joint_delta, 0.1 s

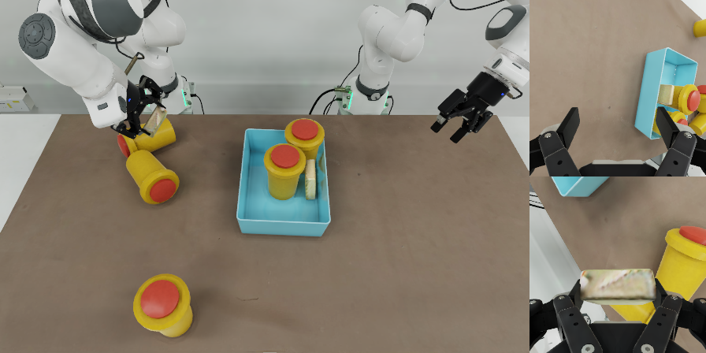R joints -1 0 4 -104 16 83 -52, 454 -291 256, -37 25 -89, 75 -49 -45, 72. L joints -64 -54 63 -136 22 127 -23, 494 427 245, 32 -50 -81, 12 -82 56, 88. Camera 1077 -23 868, -59 1 -81, 0 100 1

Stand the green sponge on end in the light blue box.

R532432525404601648389460
